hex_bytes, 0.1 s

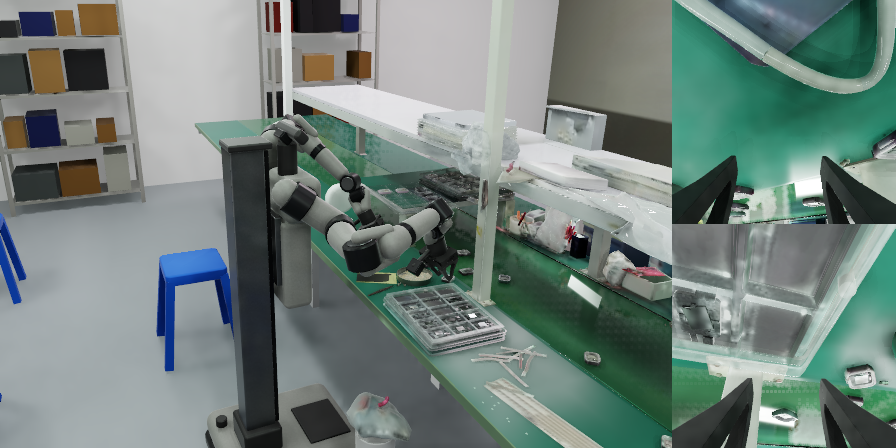R 321 742 1596, 31 93 19, -55 1 84, 41. L 160 794 1975, 46 88 -10, 28 -3 96, 53. Base. Camera 830, 0 34 94, 100 0 0

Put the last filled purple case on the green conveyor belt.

80080080080080080088E85D8E87D68027FA85B663800800800
